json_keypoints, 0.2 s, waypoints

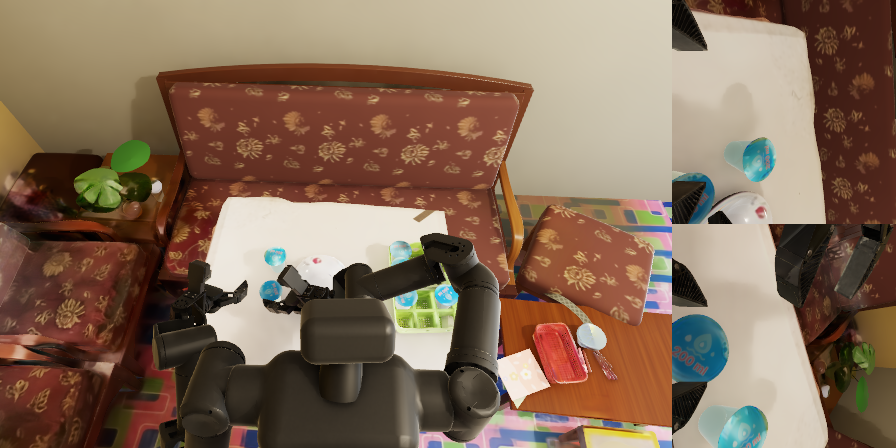R 358 206 97, 36 71 -60, 89 -46 -1, 68. L 375 328 150, 78 -23 -58, -26 -96 3, 108. Camera -140 2 1232, 55 2 -84, 4 -100 0
{"right": {"points": [314.4, 121.1, 169.6, 318.4, 226.8, 97.7, 397.0, 186.2, 96.9]}, "left": {"points": [281.1, 355.3, 220.1, 358.0, 266.2, 151.9, 391.7, 389.6, 148.7]}}

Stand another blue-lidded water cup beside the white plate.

{"right": {"points": [312.4, 98.0, 198.9, 318.7, 202.5, 125.1, 397.0, 158.5, 124.1]}}
